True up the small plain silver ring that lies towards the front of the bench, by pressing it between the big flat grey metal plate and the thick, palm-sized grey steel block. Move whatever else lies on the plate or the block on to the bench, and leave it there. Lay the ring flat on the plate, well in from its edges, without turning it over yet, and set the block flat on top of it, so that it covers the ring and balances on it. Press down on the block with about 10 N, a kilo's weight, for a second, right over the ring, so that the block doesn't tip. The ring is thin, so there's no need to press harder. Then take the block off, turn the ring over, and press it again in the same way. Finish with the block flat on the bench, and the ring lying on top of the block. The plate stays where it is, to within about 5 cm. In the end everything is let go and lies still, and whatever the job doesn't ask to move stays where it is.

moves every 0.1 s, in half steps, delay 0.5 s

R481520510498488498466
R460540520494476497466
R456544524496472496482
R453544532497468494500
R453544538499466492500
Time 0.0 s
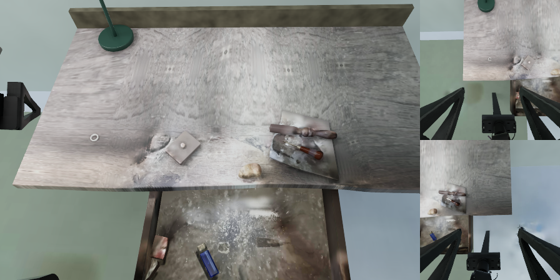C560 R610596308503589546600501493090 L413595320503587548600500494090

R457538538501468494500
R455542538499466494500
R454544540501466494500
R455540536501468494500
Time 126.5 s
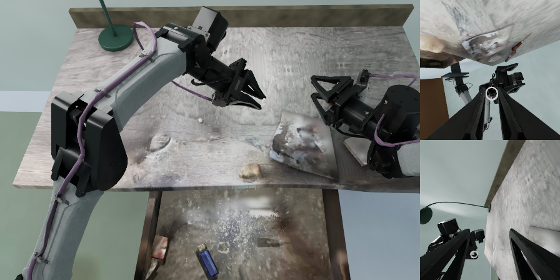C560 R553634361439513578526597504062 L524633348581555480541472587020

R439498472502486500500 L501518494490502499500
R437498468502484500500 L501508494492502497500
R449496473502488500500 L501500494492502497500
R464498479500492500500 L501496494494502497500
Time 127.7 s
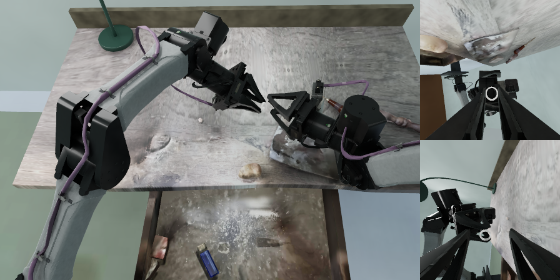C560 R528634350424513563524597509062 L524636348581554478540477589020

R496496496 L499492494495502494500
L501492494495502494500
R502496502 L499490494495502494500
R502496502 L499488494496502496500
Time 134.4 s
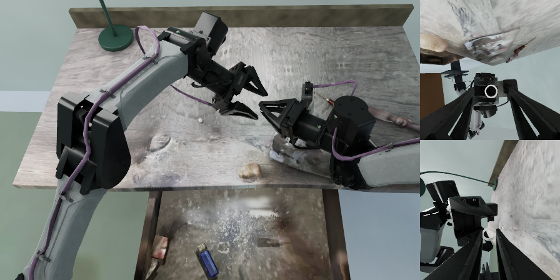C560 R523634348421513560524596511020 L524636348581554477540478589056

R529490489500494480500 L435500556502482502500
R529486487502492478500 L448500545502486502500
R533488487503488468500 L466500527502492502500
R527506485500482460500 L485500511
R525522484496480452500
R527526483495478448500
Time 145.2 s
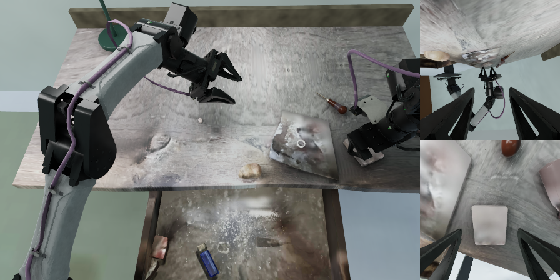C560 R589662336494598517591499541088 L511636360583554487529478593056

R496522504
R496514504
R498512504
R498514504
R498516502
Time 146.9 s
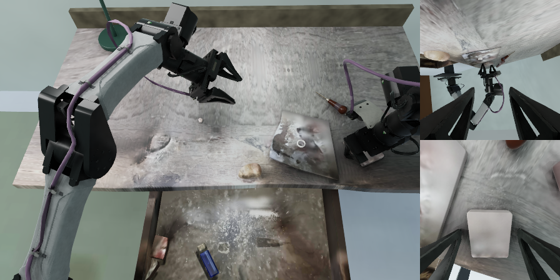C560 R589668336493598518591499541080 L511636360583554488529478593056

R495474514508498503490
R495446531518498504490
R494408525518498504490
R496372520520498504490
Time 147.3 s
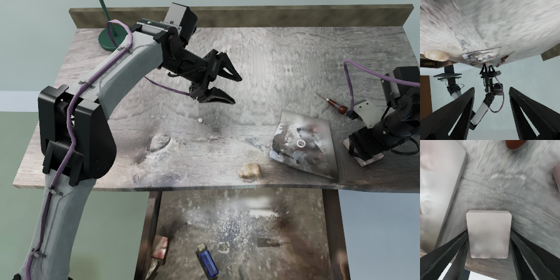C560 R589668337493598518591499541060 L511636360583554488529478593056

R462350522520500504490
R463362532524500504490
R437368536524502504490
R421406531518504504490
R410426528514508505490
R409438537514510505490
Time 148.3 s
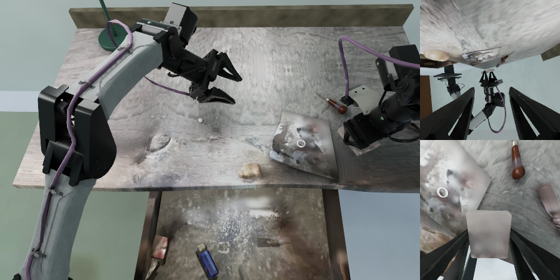C560 R579654337491598520590500544060 L511636360583554488529478593056

R412468546516512503490
R410478547516510504490
R442476542516512504490
R470490543518512504490
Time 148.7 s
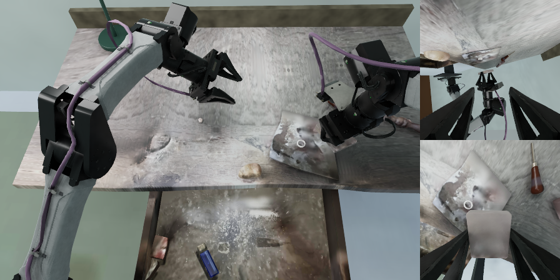C560 R566652339490598520590501543060 L511636360583554488529478593056

R486500543520510504490
R492492545520508504490
R494500539518506502490
R495502535516506503490
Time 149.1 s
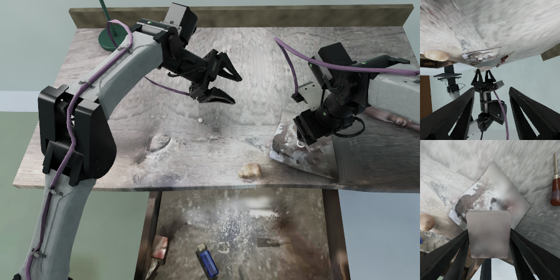C560 R553655340491598518591501542060 L511636360583554488529478593056

R497500532516506503490
R499498530516506501490
R498494524512504501490
R500488520510504501490
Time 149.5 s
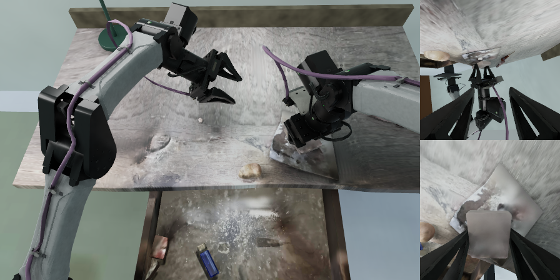C560 R550660341491598519592501540060 L511636360583554488529478593056

R502488518508502501490
R501492512506502499490
R501496508
R502500504502500500490
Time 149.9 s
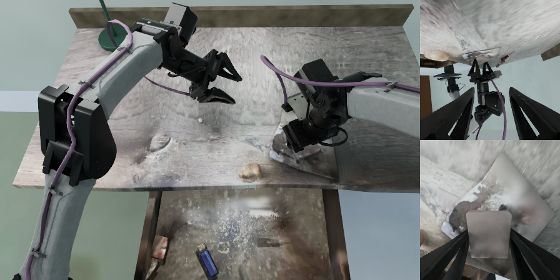C560 R550665341492598518592501540060 L511636360583554488529478593056

R504504502500500498490
R504502502
hold
R502502502
R504502502
R504502502
R504502502
R502502502
R502502502
R502502502
R504502502
R504502502
R504502502
hold
R502502502500500498522
R502502500500500498522
R502502502500500498520
hold
R502494504
R500494504
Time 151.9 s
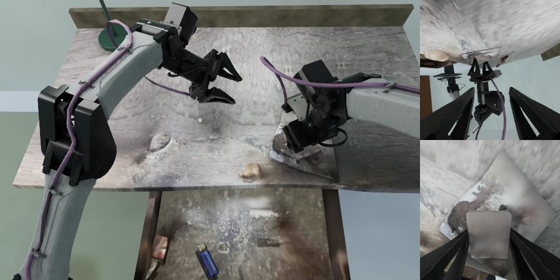C560 R550665341492598518592500540060 L511636360583554488529478593056

R502454502506502501500
R502414500508502501500
R504390498504502500500
R502368502502502500500
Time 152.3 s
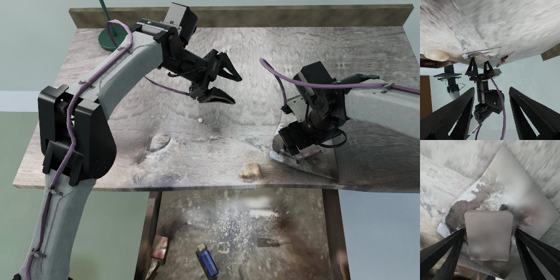C560 R550667341492598517592500540081 L511636360583554488529478593056

R501408508496502498500
R504458500489502495500
R507502491483500492500
R509526487485500491460
R507528489489500495460
R505514493496502496460
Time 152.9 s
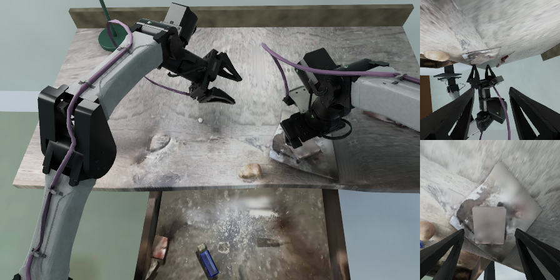C560 R550656342492598517592500540081 L511636360583554488529478593056

R504510498500502498460
R504516498500502498467
R504520498500502498490
R504520498
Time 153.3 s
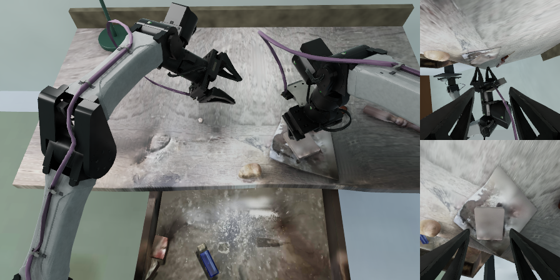C560 R550655342494599512592500540063 L511636360583554488529478593056

R504514500
R502508502
R502504502
hold
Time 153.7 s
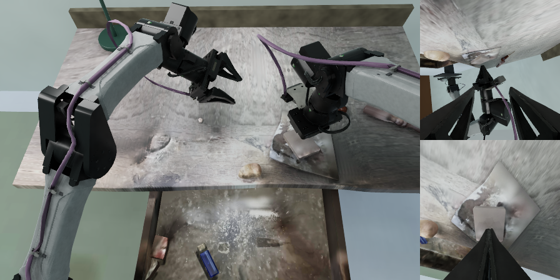C560 R550657342495599511592500540000 L511636360583554488529478593056

hold
R504502500
R504502500
hold
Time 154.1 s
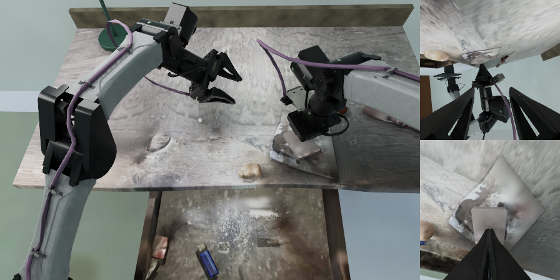C560 R550659341495599510592500540000 L511636360583554488529478593056

hold
hold
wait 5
R502508500
R502518500
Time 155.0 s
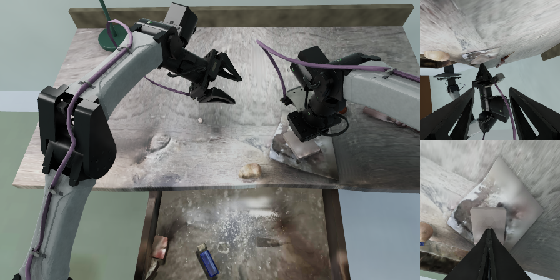C560 R550660341496599511592500540000 L511636360583554488529478593056

R505530491496500498500
R507538487492500497500
R512548475486500495500
R519562462479500492500
R519562462479500492500
R517560462479500492500
R517560462479500492500
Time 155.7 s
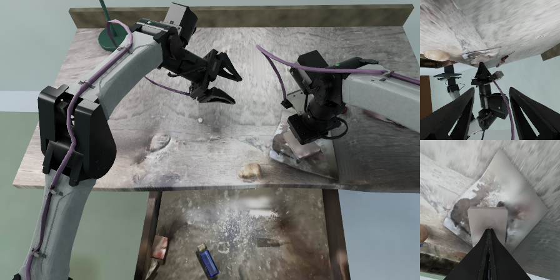C560 R551662341496599510592500539000 L511636360583554488529478593056

R517560462479500492500
R519560462479500492500
R519560462479500492500
R517560462479500492500
R517560462479500492500
R517560462479500492500
R517560462479500492500
R519560462479500492500
R519560462479500492500
R517560462479500492500
R517560462479500492500
R512544475486500495500
R507528487492500497500
R502510500498500500500
R497494510504500504500
R495464514508500503500
R496436516511500505500
R495424509517500506540
R496416498521500510540
R498426496519502508540
R498442500515500507540
R495462509511500505540
R497474506506500503524
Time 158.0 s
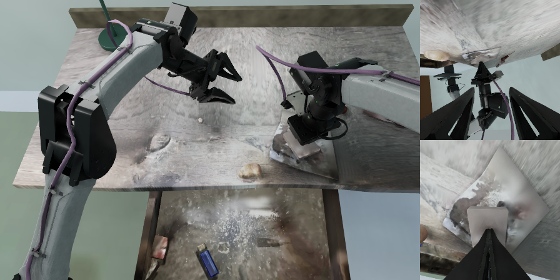C560 R551662341496599510592500539007 L511636360583554488529478593056

R494486505506500503508
R494496505506500503500
R494502505506500503500
R497496506506500503500
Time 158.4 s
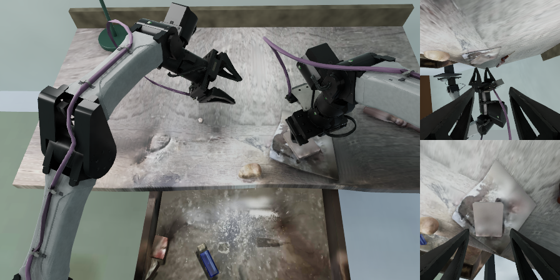C560 R551655340494599515592500539073 L511636360583554488529478593056

R495496509506500503500
R495498509506500503500
R495502507506498503500
R495506507
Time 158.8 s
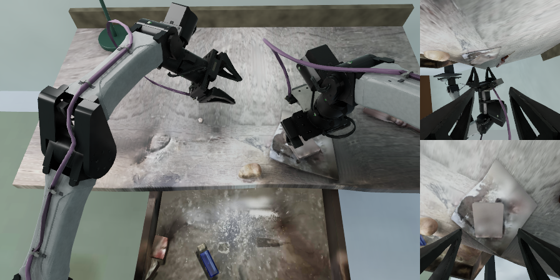C560 R551656340494599516592500538088 L511636360583554488529478593056

R495506509
R495500509
R495498507
R494496505
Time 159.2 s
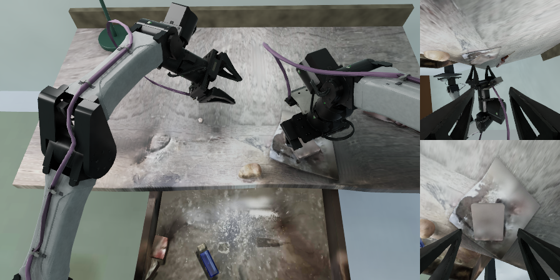C560 R551658340494598516592500538088 L511636360583554488529478593056

R494496505
R496494504
R496494504
R496494502
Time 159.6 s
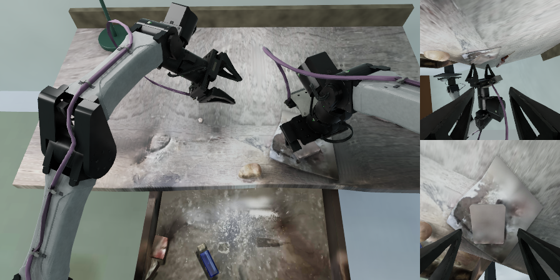C560 R551660340493598517592500538088 L511636360583554488529478593056

R494494503
R496494502
R496494502
R496496502
R496494502
R496494502
R496494502
R494512503
R494526503
R494528503
R496530502500498500500
R494526505
R496522504500498500500
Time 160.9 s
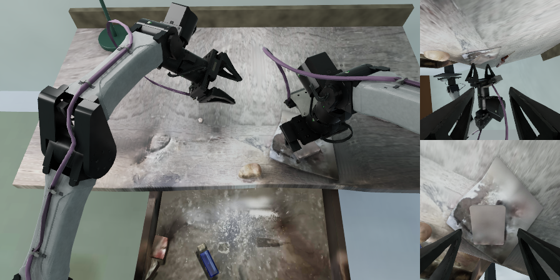C560 R551660340493598518592500538088 L511636360583554488529478593056

R498522502
R498516502
R498510502
R498508502
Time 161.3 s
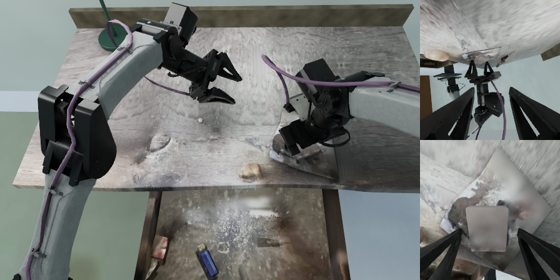C560 R551664340493598517592500538088 L511636360583554488529478593056

R496500504
R497492506504498502500
R497492506
R497492506
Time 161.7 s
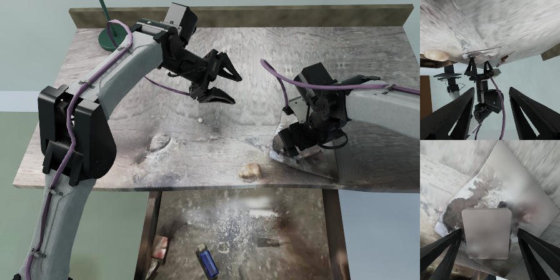C560 R551667340493598517592500538088 L511636360583554488529478593056

R496492504
R496492502
R498492502
R498494502
R498492502
R498492502
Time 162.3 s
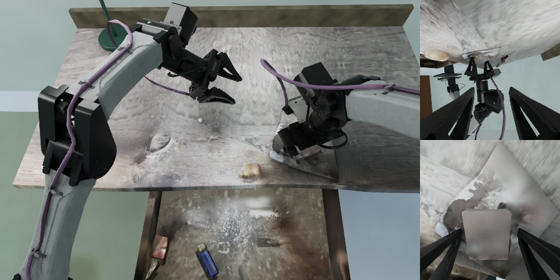C560 R551667340493598518592500538088 L511636360583554488529478593056

R498492502
R498492502
R498492502
R498492502
R498492502
R498492502502498502460
R498494502502500502460
R498494502500500500460
R500494502500500500460
R500494502500500500460
R500492502500500500460
R494466517510500503490
R487440531517500506490
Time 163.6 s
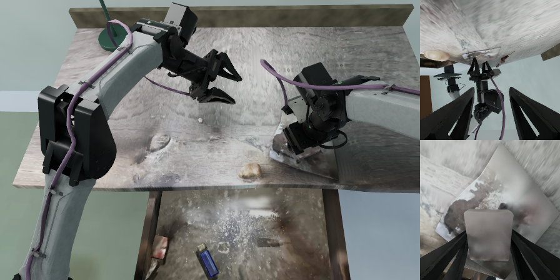C560 R551667340492598518592500539060 L511636360583554488529478593056

R490406527519500508490
R492370523521500508490
R522352520521500508490
R550344521523498508490
R573376525521498508490
R589414524515498507490
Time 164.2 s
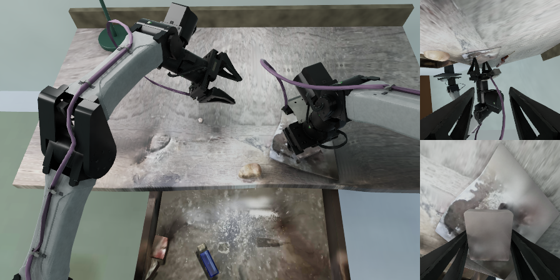C560 R551667340493598518592500539060 L511636360583554488529478593056

R586448520511496505490
R578466513509492505490
R571466509509490505490
R565458512513490507490
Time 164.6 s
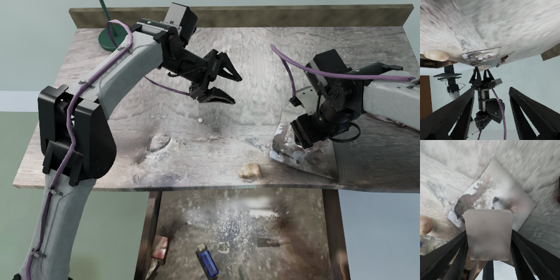C560 R555655340492598520592500539060 L511636360583554488529478593056

R566458518517490508490
R566464522517490508490
R542464524519490508490
R521482528519490506490
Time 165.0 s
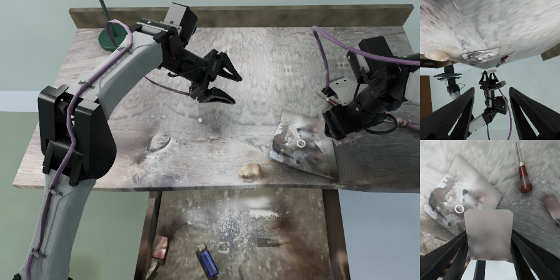C560 R572653341493598520593499537060 L511636360583554488529478593056

R507502530519492506490
R493518529517492506490
R491528531517494508490
R489514533517496506490
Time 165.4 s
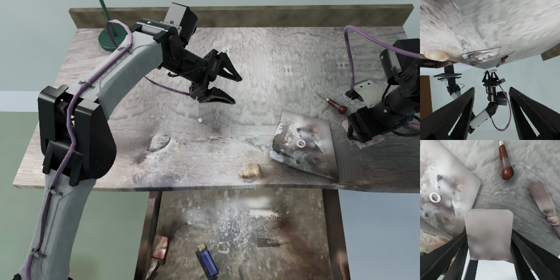C560 R586654340493598518593500537060 L511636360583554488529478593056

R489512535515496507490
R489506535515498507490
R491508531513498507490
R490514521509498507490
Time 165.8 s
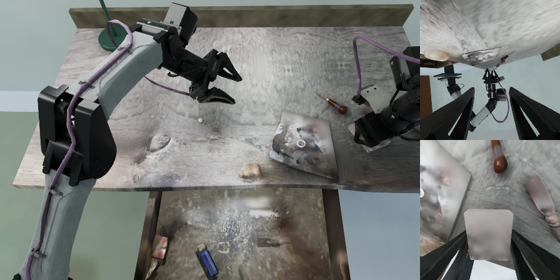C560 R589659340492598519592499540060 L511636360583554488529478593056

R490508517507498507490
R493504515505500506490
R495498514504502504490
R497498512
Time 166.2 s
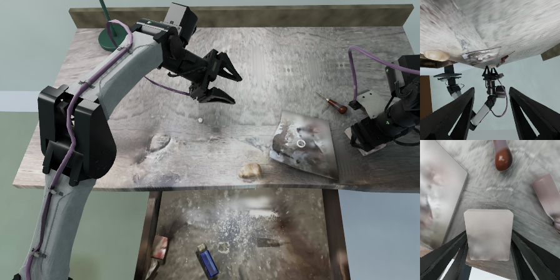C560 R589663340492598520591499541060 L511636360583554488529478593056

R499500510502502502490
R501502508500504502490
R503500508500504500490
R503500508
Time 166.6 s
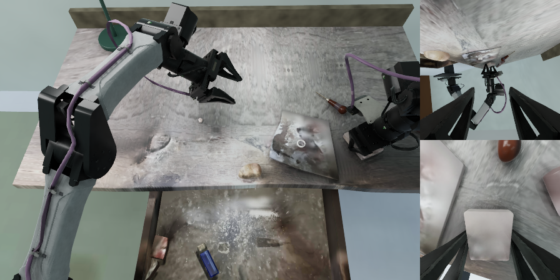C560 R589667339492598519591500541060 L511636360583554488529478593056

R501498508
R501498508
R501498508
R501498508
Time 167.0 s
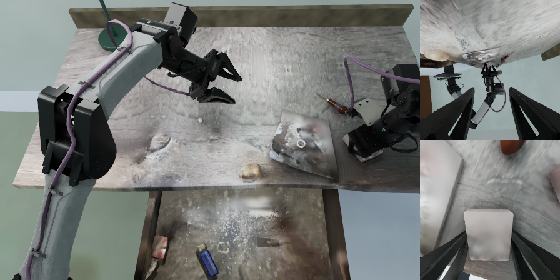C560 R589668338492598518591500541060 L511636360583554488529478593056

R501498508
R501498508
R501498508
R501498508
R501498508
R501498508
R501498508
R501498506
R499498506
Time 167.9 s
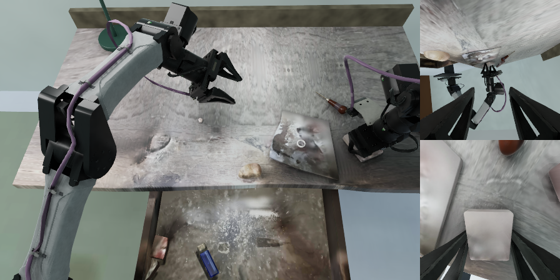C560 R589668338492598517592500540060 L511636360583554488529478593056

R499498506502502502522
R501498506502502502522
R499498506502500502520
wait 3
R500466498502500500500
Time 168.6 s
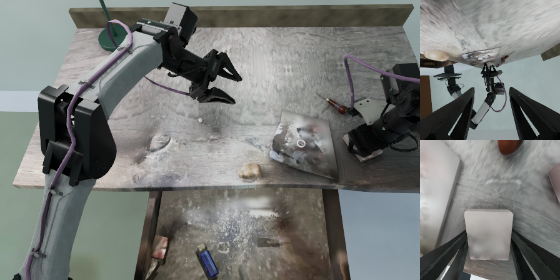C560 R589668339492598518592500539070 L511636360583554488529478593056

R500428498504500500500
R483400492
R464376485
R438404484
R416446482
R410482478492500501500
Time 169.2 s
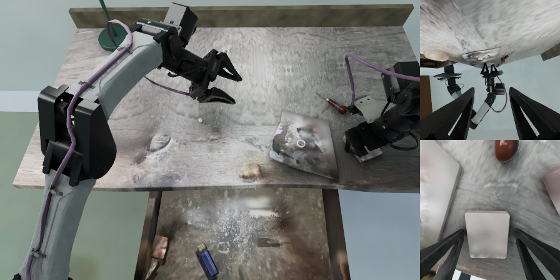C560 R589667340492598518592500539081 L511636360583554488529478593056

R414498480490504501465
R417500490492506501465
R417506496492506499481
R417516494492504497500
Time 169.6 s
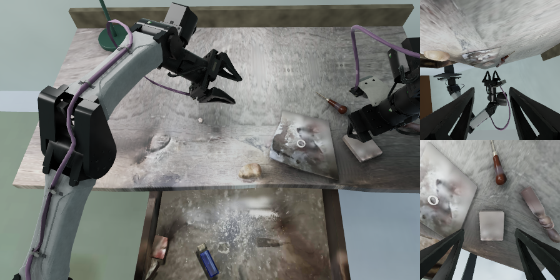C560 R584652342492597524592498539081 L511636360583554488529478593056

R417518494492504497500
R435518492494506497500
R453532492494506497500
R471542493496506496500
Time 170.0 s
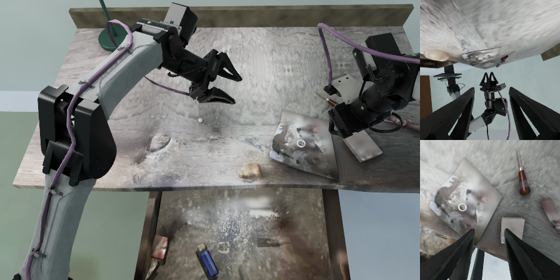C560 R570650341490597522591500541047 L511636360583554488529478593056

R480548496496504496500
R484536499
R490534497
R495532494
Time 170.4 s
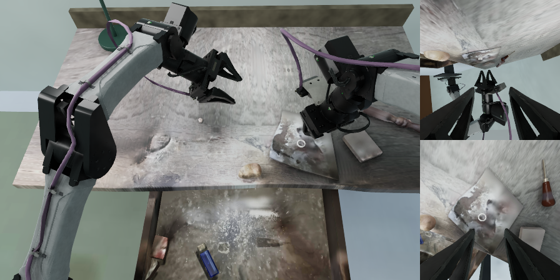C560 R555652342490597520591501541047 L511636360583554488529478593056

R497534494
R501540488
R501542486
R501538486
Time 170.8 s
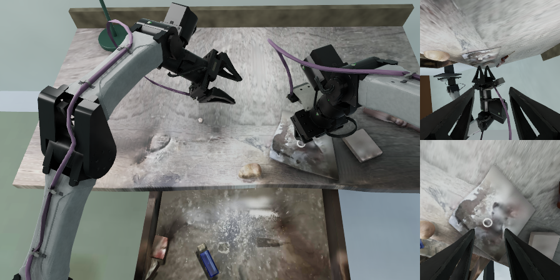C560 R552657342491598518592501539047 L511636360583554488529478593056

R501536488
R501534488
R501530488
R501524486
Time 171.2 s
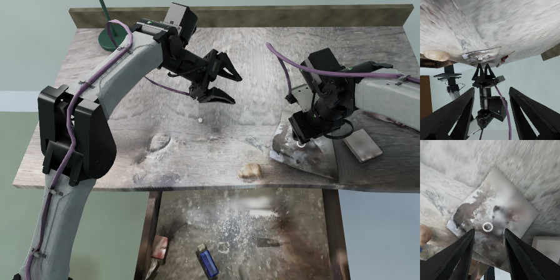C560 R551660343491598520592501539047 L511636360583554488529478593056

R501520486
R501518486
R503520484
R503518484
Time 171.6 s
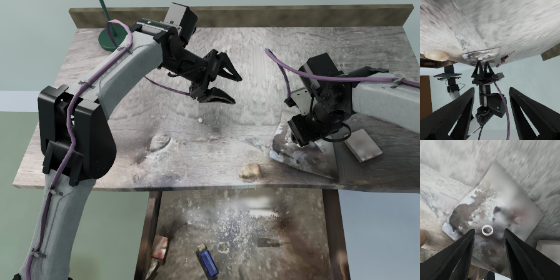C560 R551663343491598520592501539047 L511636360583554488529478593056

R503520484
R503520484
R503520484
R503520484
R503520484
R503520484
R501516484
R501510490
R500502496
hold
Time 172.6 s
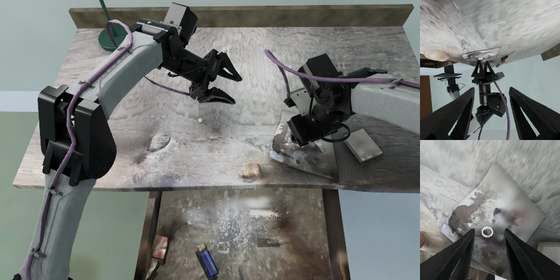C560 R551663343491597520592501539047 L511636360583554488529478593056

hold
R502512496
R502520496498502498500
R501528494
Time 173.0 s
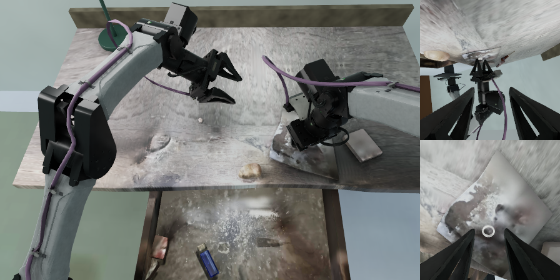C560 R551665341492598518592500539047 L511636360583554488529478593056

R502524496496500498500
R502524496
R502524496
R500524496
R500514498498500500500
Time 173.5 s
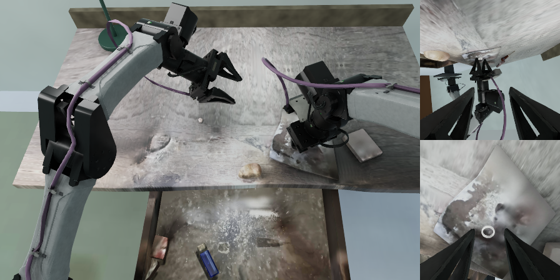C560 R551667341493598518592500539047 L511636360583554488529478593056

R498504500500500500500
R498504500500500500495
R500504500500500500495
R500504498500500500494
R502504498500500500494
R502504498500500500494
R502504498500500500494
R504504498498500498494
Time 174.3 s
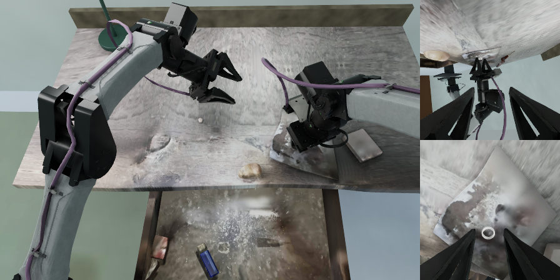C560 R551667341493598518592500539044 L511636360583554488529478593056

R506504495498500498494
R506504495498500498494
R506504495498500498494
R506504495498500498494
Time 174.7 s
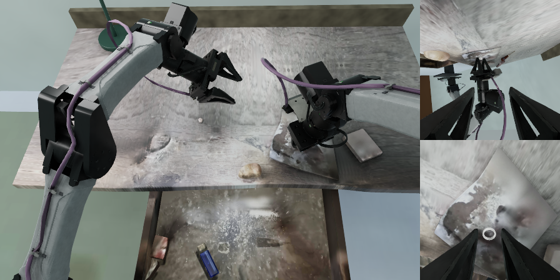C560 R551667341492598519592500539035 L511636360583554488529478593056

R506504495498500498494
R506504495498500498494
R506504495498500498494
R506504495498500498494
